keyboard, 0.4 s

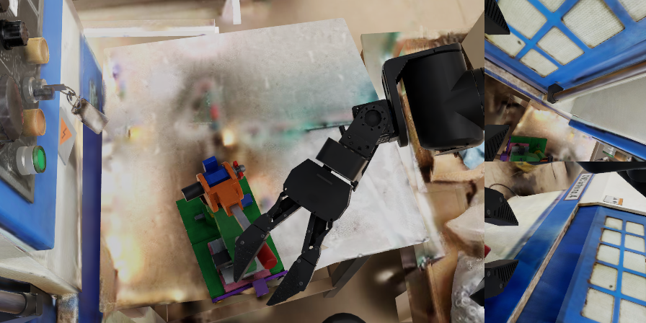R 20 773 134, -54 37 -76, -81 1 58, 46. L -209 511 -73, -32 84 44, 81 0 59, 108. Camera 1039, 0 93 37, 100 0 0

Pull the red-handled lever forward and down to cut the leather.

R> d1 f8 s3 x1
